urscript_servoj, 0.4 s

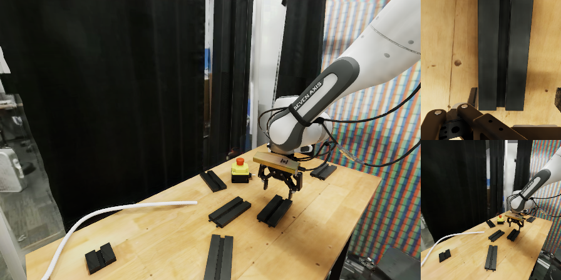R joints -6 10 1 -135 2 144 69, 504 -34 49, -1 3 -100, 96 27 0, 88. Camera 115 505 497, 78 -51 -35, -56 -83 -2
servoj([-0.0966, 0.1758, 0.0158, -2.3642, 0.0378, 2.5198, 1.1963])
rq_move(0)

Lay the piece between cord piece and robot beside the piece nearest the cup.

servoj([-0.0597, 0.1466, 0.0182, -2.4245, -0.0052, 2.5640, 1.2886])
rq_move(1)
